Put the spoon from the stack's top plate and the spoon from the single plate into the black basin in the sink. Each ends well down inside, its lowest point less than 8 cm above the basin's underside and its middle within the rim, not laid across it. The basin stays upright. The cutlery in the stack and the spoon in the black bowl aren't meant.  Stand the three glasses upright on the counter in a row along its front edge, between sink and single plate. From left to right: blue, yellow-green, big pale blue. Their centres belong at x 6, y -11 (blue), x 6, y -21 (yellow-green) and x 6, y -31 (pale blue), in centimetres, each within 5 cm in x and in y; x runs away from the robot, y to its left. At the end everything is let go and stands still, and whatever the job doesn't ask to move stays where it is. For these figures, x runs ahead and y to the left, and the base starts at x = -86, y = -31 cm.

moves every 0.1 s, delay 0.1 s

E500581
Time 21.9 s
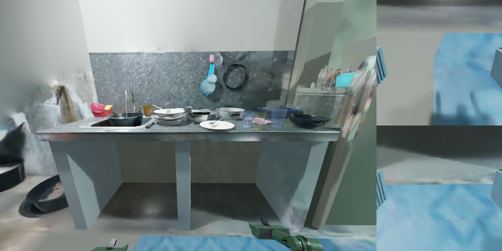C515 R601691396501567574600501497086e604658260 L401710383500569573600501498086e395661246 E500517

L501498502 E500581
L501498502 E500540
E500506
hold
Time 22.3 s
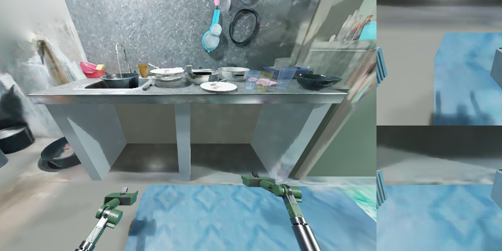C531 R600686391500567574600501498086e604654255 L400705376500569573600501499086e396656239 E500531

hold
R501479495501500500500 L502476499500501500462
R502458489502500500500 L504452498499503500462
R503450488503500500500 L504442499499504500477
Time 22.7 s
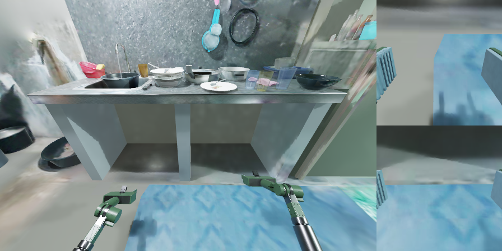C531 R600680390500567575600501499086e605654255 L401698376500569572600501499062e394655240 E500531

R503450488 L503442498499504500495
R502450488502500500500 L504442498500503500500
R502450488503500500500 L504443499500503500500
R503450487503500500500 L504443499499504501500
